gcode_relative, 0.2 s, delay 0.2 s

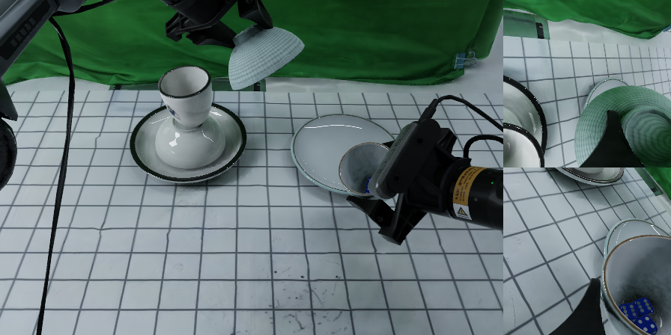R 375 -143 98, 66 49 -57, 75 -51 43, 72. L 535 21 210, 40 -60 -70, -13 -79 60, 49. Camera 20 13 505, 67 0 -74, 1 -100 1

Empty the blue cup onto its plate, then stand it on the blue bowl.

T1 G91 G1 X18.5 Y3.6 Z-3.0 A-8.1 B-0.7 C1.8 S31.8
T2 G91 G1 X0.0 Y0.0 Z0.0 A0.0 B0.0 C0.0 S7.1
